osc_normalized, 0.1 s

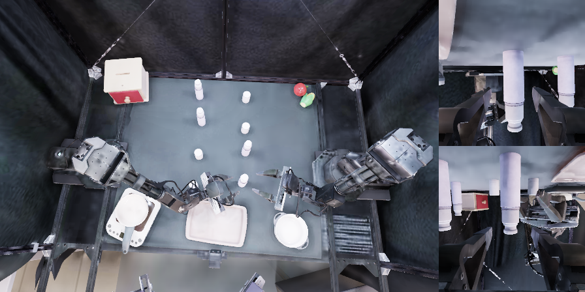R -61 -140 114, 24 94 -25, -97 25 0, 51. L -68 -57 61, 39 -85 -36, 91 42 2, 51. Camera -235 -12 1015, 32 1 -95, 5 -100 0

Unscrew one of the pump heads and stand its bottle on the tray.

[-0.001, 0.002, 0.002, 0.000, 0.000, 0.000, -1.00, -0.001, 0.001, -0.002, 0.000, 0.000, 0.000, -1.00]
